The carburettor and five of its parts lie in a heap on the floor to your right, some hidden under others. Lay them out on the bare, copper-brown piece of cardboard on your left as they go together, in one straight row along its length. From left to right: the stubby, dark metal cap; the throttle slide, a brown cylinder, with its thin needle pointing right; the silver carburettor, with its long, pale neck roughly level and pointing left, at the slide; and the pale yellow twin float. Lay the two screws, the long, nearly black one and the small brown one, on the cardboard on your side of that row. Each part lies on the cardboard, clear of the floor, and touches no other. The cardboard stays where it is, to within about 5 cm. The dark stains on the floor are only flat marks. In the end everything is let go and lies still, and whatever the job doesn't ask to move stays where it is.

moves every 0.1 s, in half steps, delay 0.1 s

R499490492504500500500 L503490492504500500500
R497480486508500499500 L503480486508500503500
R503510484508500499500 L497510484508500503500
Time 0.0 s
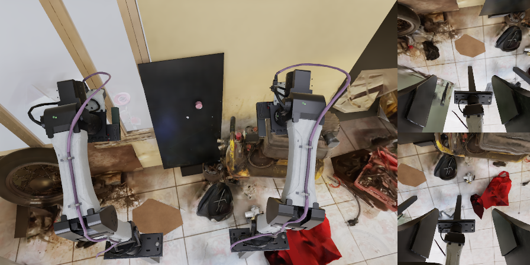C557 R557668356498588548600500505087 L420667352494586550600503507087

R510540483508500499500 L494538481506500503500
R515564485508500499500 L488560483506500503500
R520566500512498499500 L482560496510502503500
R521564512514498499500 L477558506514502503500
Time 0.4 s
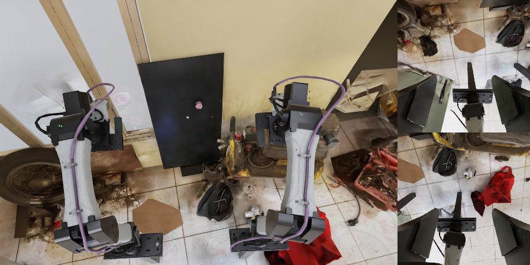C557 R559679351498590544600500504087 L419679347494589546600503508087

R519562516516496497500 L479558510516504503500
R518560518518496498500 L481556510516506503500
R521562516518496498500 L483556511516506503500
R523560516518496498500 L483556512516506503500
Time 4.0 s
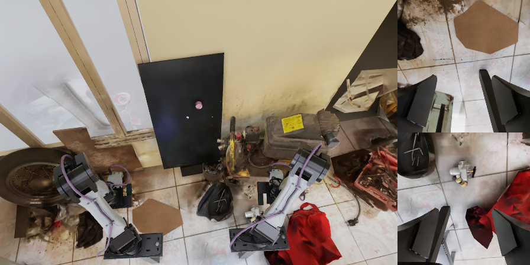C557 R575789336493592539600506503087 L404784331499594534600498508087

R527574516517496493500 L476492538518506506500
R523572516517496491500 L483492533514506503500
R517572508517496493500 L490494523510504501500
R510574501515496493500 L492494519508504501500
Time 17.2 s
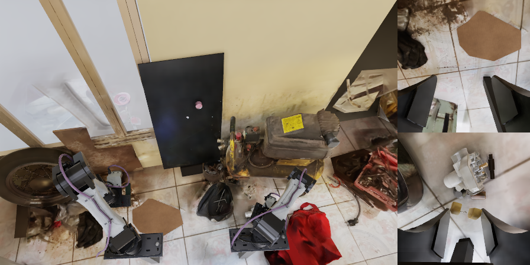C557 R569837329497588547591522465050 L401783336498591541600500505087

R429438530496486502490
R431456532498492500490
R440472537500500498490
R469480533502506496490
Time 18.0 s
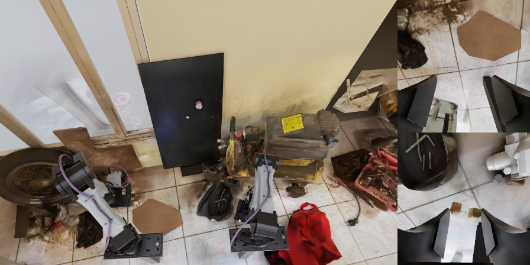C557 R544829329486592538596522481050 L401783336498591541600500505087

R451488534502506500490
R447488531500510500490
R427490530498504502490
R444494521
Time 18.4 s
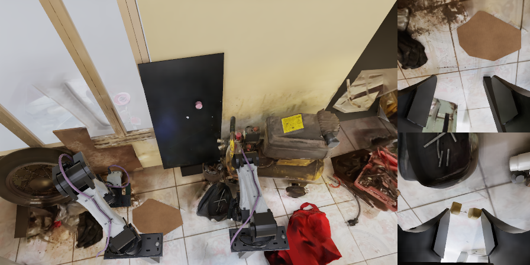C557 R534828331483591537596523485050 L401783336498591541600500505087

R446496517492506499490
R442500519490508499490
R420500523492502499490
R405498526492498501490
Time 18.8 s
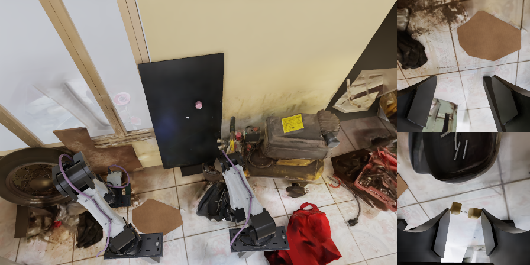C557 R524828330481593533596524488050 L401783336498591541600500505087

R410498522490500499490
R416498518488502497490
R416498515488500495490
R415498510488500495490
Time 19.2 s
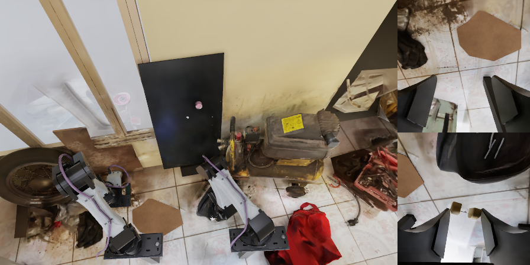C557 R509828331477593529596526492050 L401783336498591541600500505087

R417496511488498495490
R417494511486498495490
R415492510487498493490
R415490510487496493490
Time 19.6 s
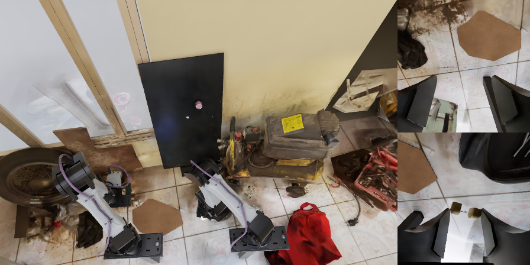C557 R497829331477594523597525495050 L401783336498591541600500505087

R409488508488494495490
R409488506486494495490
R415488502487494493490
R412492500485492493490
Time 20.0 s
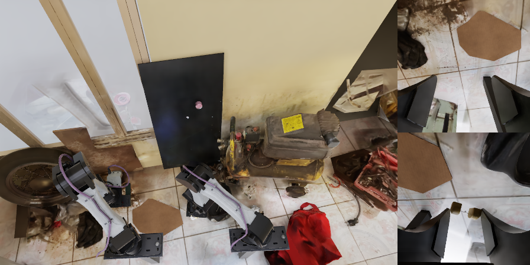C557 R482830332477596518597524499050 L401783336498591541600500505087

R410494498483490492490
R422496495483490492490
R435518486481488490490
R454544474475488484490
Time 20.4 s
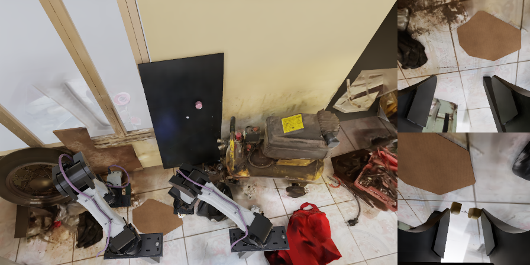C557 R466829335474595515597526504049 L401783336498591541600500505087

R475552468476488482490
R497568462476488482490
R511574463478486482490
R511580471479486484490
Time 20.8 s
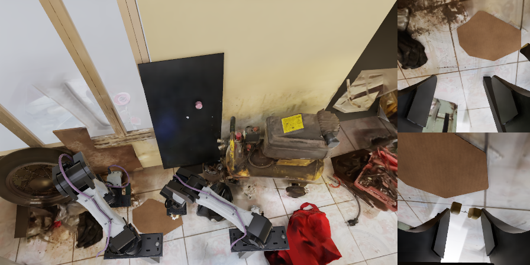C557 R459839333477597508597523507049 L401783336498591541600500505087

R512554473483488486490
R512542477485488489490
R506532482487490491490
R499534488491490493490
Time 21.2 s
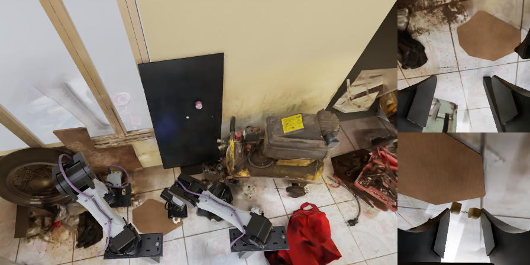C557 R460849332479598503598520509049 L401783336498591541600500505087

R507532485489490493490
R512528483489490491490
R512518483491492493490
R509512487491494493490
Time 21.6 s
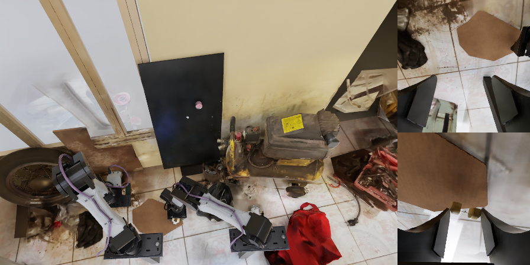C557 R459854331480598501597520510049 L401783336498591541600500505087

R507510489493494493490
R505516490492494495490
R509518487493494493490
R511516487493494493490
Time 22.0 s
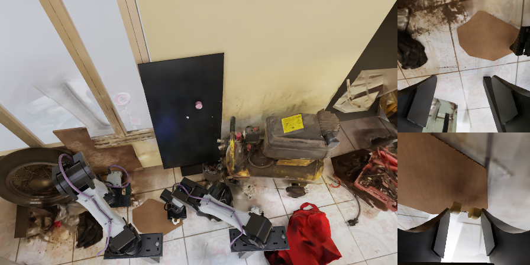C557 R459856331480598501597520511049 L401783336498591541600500505087

R511508487493494493490
R507502489492494495490
R503498490494494495490
R503498492494494495490
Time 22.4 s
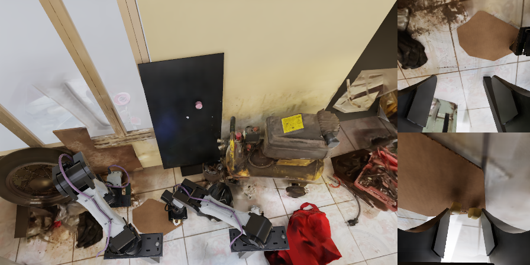C557 R460857331481598500598519511049 L401783336498591541600500505087

R503498492494496495490
R505498492494496495490
R507500491494498495490
R509502491496498496490
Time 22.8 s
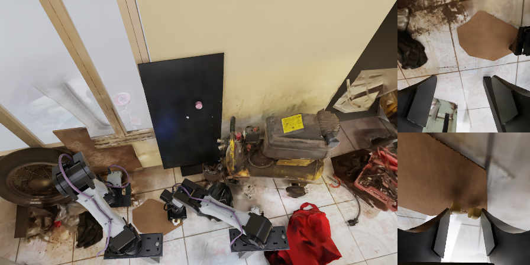C557 R460857331482598498598519512049 L401783336498591541600500505087

R507502493
R502500496
hold
hold
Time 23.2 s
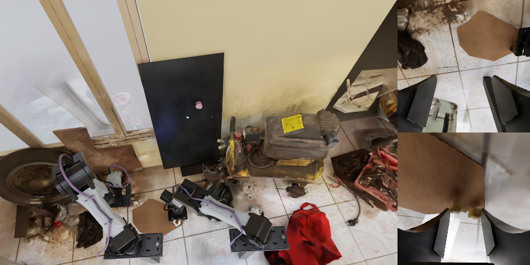C557 R461857330483599497598517512049 L401783336498591541600500505087

hold
hold
R489492507502500504514
R479484514504500504506
R472478520503500506522
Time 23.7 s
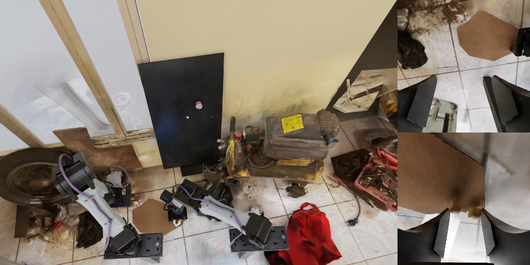C557 R461857329483599497598517512058 L401783336498591541600500505087

R464470523505500509514
R466456523505500509519
R466444523505500509509
R480408524505488507506
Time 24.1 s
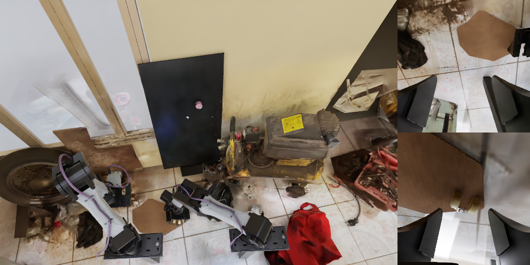C557 R463856328485599495598515512080 L401783336498591541600500505087

R481376534509474511500
R494366544511462513500
R501374554514454517500
R523410556514454517500
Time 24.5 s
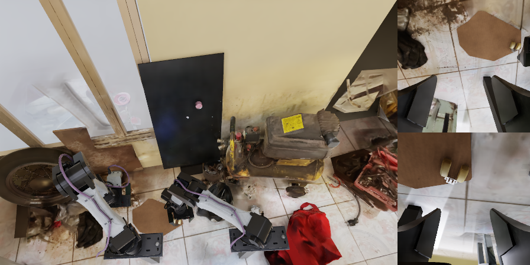C557 R468841326489599492595513528080 L401783336498591541600500505087

R547440553513458513500
R550462547511464511500
R552472543511464509500
R546472546513464511500
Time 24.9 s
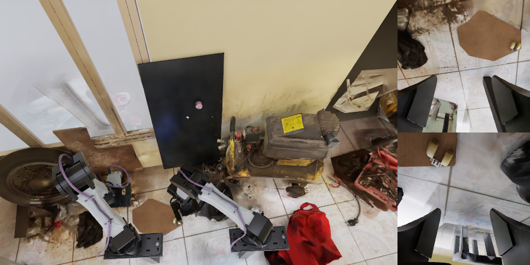C557 R481836327492599489588513545080 L401783336498591541600500505087

R543470552513464513500
R545470558515464513500
R549474559515464513500
R553478557515464513500
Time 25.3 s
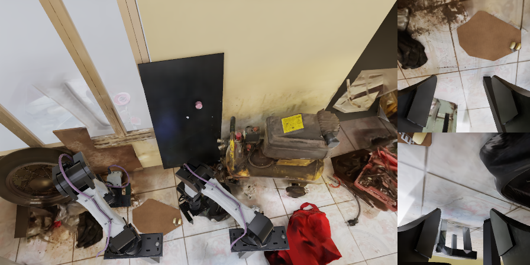C557 R494835328493599487579513559080 L401783336498591541600500505087

R557480555517464512500
R561480556517462512500
R561480560517462510500
R561484560517462510500
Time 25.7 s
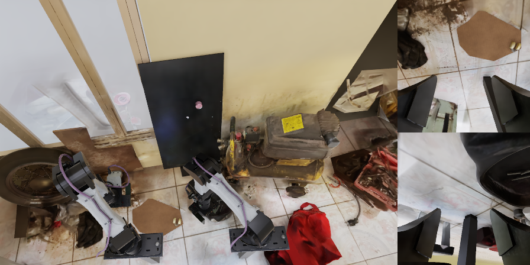C557 R507835329494599485568515571080 L401783336498591541600500505087

R563486556517464508500
R570488549518464506500
R546488544516472503500
R551492541516472503505
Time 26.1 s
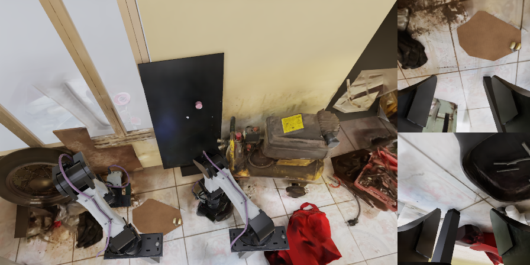C557 R519835330493599484557517581080 L401783336498591541600500505087

R559496537516472501505
R580498527512470499500
R566496524510478497500
R568496524512474497500
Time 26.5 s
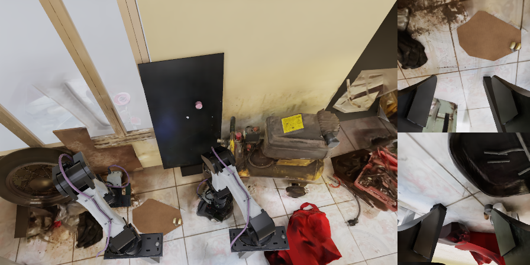C557 R528835332493599486547516587085 L401783336498591541600500505087

R578498523512468497500
R593496518510466497500
R605496520511466495500
R605498518511462495500
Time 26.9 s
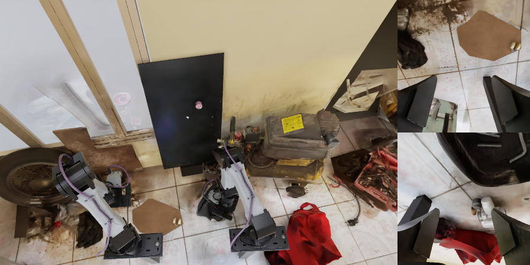C557 R539835334494599488535514593085 L401783336498591541600500505087

R599498515509458495500
R601500511509456495500
R600500509507456495500
R594500506507460495500
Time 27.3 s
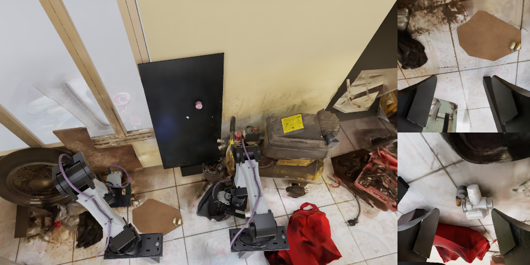C557 R551835336495599490521511597085 L401783336498591541600500505087

R572498503505466494500
R558502499505470494500
R551506497503472494500
R547508494503476494500
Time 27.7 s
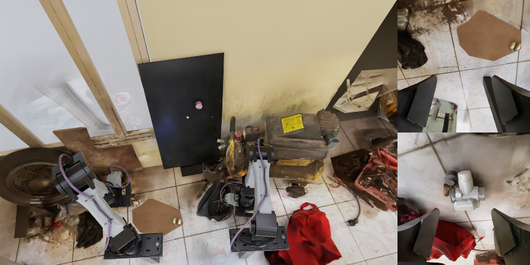C557 R562836338495600492505509599085 L401783336498591541600500505087

R546506498503482492500
R540504506505486492500
R537504511507488493500
R535504511507490493500
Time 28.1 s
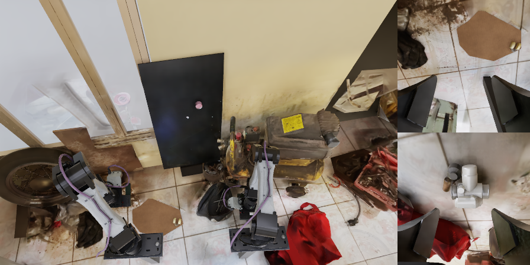C557 R565837336496599490497509600085 L401783336498591541600500505087

R537504509505492492500
R537504509505492492500
R532502507505494492500
R526500502503496492500
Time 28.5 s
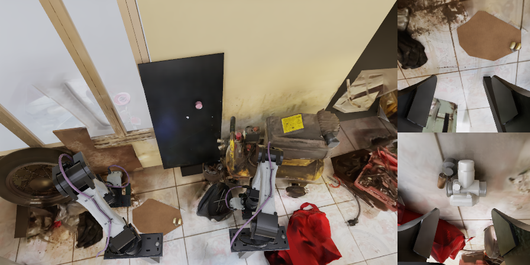C557 R569838337496600492493508599085 L401783336498591541600500505087

R520500502503498494500
R518498502503500494500
R518498502503502494500
R518498502503502494500
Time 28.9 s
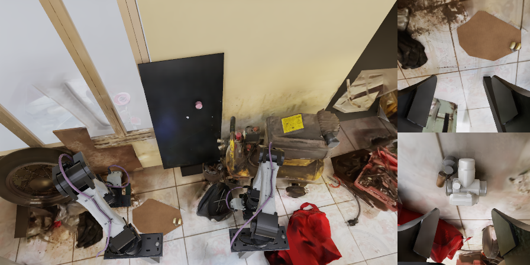C557 R569838337497600492491508599085 L401783336498591541600500505087

R516498501503502494500
R510498501
R506498501
R502500498
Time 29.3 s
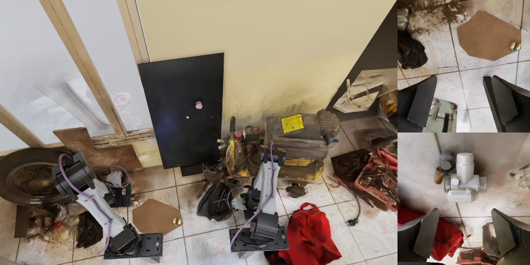C557 R571838338499600494492506599085 L401783336498591541600500505087

R500500496
R498500496
R498500496
R498500496
R498500496
R498500496
R498500496
R498500496
R498508496
R498514496
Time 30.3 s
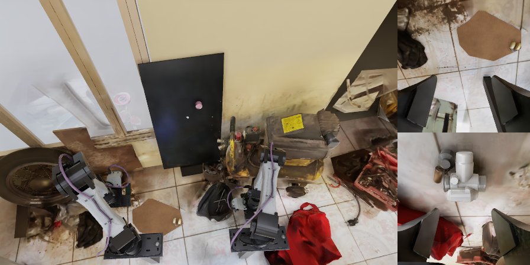C557 R571838338499600493492506599085 L401783336498591541600500505087

R500518496
R503518508504500500500
R506518519506498499500
R506518523508498499500
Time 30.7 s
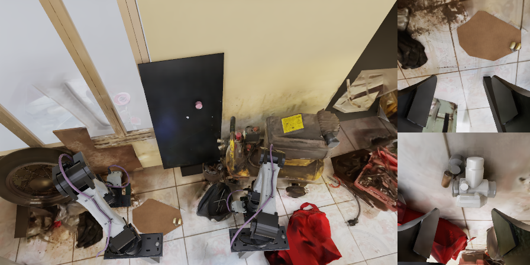C557 R570841334499600491492509599085 L401783336498591541600500505087

R506514525508498499500
R504508520506498499500
R506504523
R506502523
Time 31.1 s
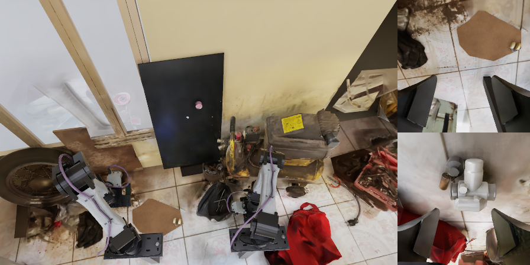C557 R571843334499600492491508599085 L401783336498591541600500505087

R506502523
R504502520
R505502516
R503500510
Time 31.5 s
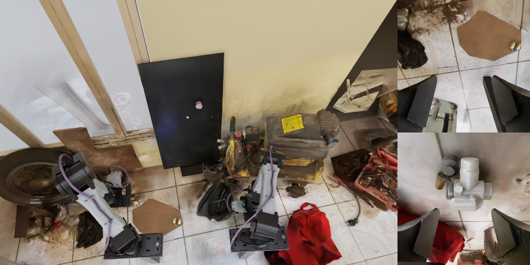C557 R571843336499600494491506599085 L401783336498591541600500505087

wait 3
R500506502
R500512502
R498518500
R498516496
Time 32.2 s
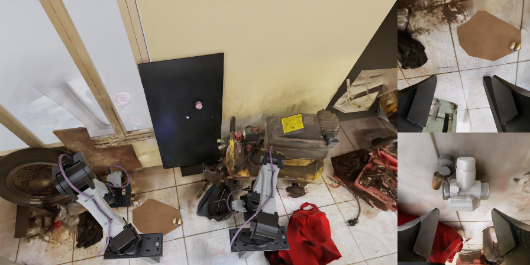C557 R571844338500600495491505599085 L401783336498591541600500505087

R499516494
R498516496
R497514492
R497508490
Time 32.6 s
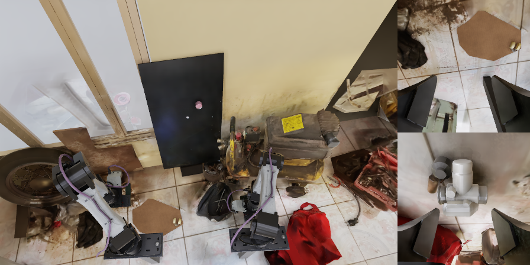C557 R572847338500600496491504599085 L401783336498591541600500505087

R497504492
R497502492
R497502492
R497502490
R497502492
R497500492
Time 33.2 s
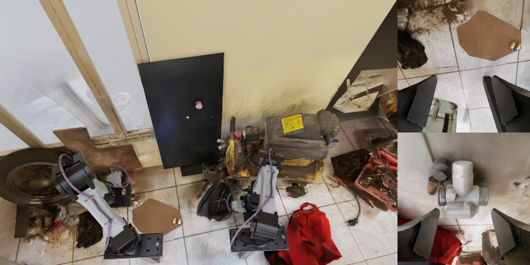C557 R572847338500600496491504599085 L401783336498591541600500505087

R497500492
R497500494
R498500496
hold
R498500496
R498500496
hold
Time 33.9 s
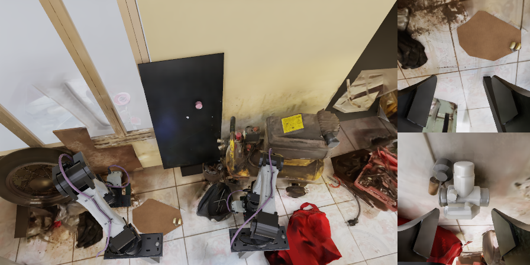C557 R572847338500600495491505599085 L401783336498591541600500505087

hold
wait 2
R498508498
R497516494
R497516492
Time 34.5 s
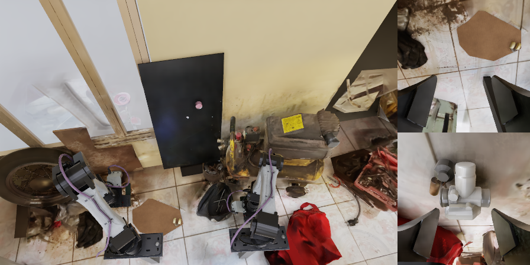C557 R571848337499600494491506599085 L401783336498591541600500505087

R499516494
R500516500
R500520496
R499526494
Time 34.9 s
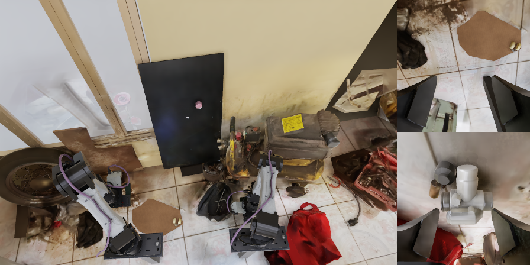C557 R572850338500600495491505599085 L401783336498591541600500505087

R497524488
R498514496
R500508498
hold
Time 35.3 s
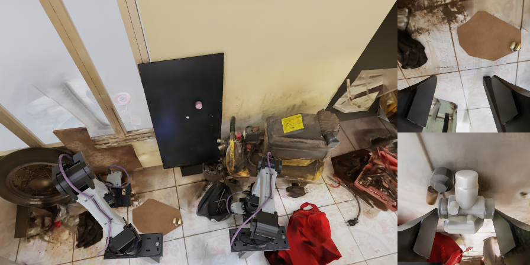C557 R571853337500600495491505599085 L401783336498591541600500505087

hold
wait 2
R498508496
R498516496
R498514496
